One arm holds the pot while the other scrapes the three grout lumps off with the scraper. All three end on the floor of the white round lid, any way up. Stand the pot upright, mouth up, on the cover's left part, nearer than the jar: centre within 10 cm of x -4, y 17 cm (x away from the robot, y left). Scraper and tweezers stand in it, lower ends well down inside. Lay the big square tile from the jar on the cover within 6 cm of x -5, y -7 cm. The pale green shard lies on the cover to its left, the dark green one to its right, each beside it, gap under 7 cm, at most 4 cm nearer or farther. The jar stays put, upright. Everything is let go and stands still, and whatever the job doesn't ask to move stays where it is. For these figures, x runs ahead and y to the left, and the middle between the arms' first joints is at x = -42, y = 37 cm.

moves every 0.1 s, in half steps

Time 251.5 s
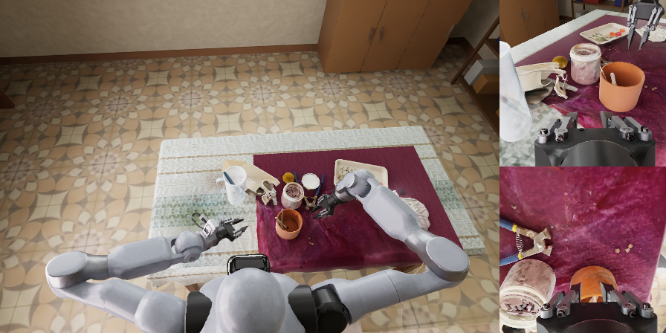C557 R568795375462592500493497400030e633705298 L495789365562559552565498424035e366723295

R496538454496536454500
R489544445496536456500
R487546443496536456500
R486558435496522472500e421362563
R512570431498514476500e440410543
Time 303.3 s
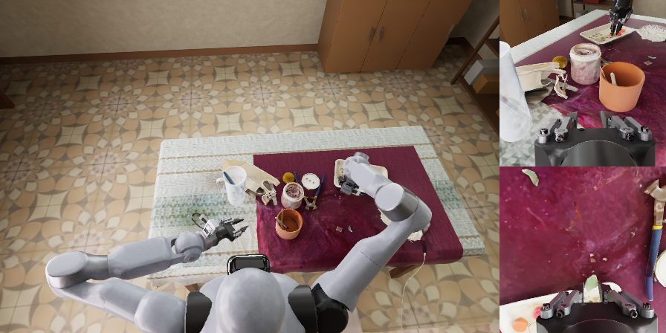C557 R613807414514596524412501548022e606681326 L495789365562559552565498424035e366723295

R435508379498452504490
R435508381498452502490
R441510381500454502490
R440510383500454502490
R446520392498466502490
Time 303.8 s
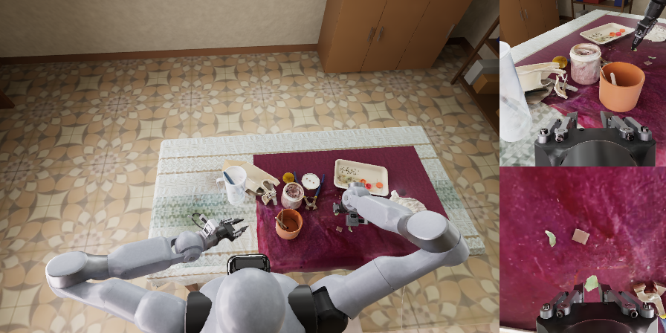C557 R599810385503596527400501508022e618677305 L495789365562559552565498424035e366723295

R454530406498476502490
R466540429500488500490
R473544444
R485540467
R494536482
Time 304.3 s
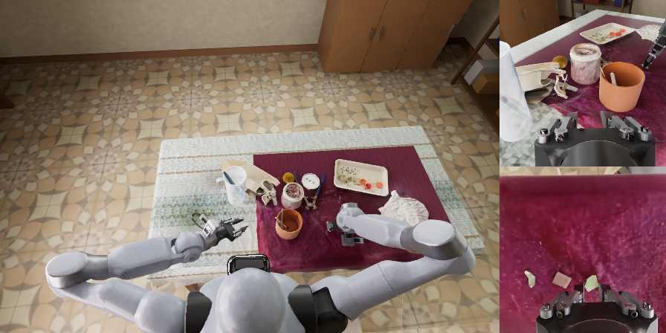C557 R592819371500596527400500500022e622679301 L495789365562559552565498424035e366723295

R502518498
R502504502
R503498506
R502498504
R504498504
R504498504
R504498504
R504500504
R504500504
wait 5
R500500500500500500514
